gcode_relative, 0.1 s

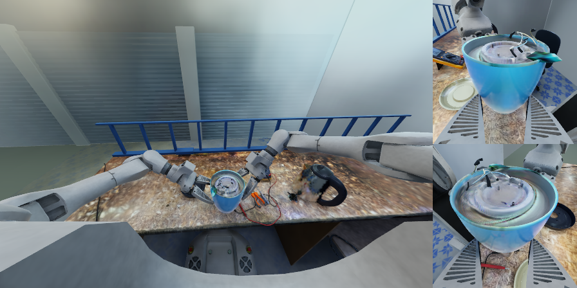R 172 -76 128, -33 64 -69, 89 45 -1, 99. L 155 42 126, -14 -85 -51, -99 16 1, 93. Base. Camera -220 26 656, 84 0 -54, 0 -100 0

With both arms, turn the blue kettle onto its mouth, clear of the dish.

T1 G91 G1 X0.0 Y-0.5 Z0.6 A0.0 B0.0 C0.0 S95.3
T2 G91 G1 X0.0 Y0.0 Z0.0 A0.0 B0.0 C0.0 S89.9
M100 (base) 0.0 3.7 -0.6
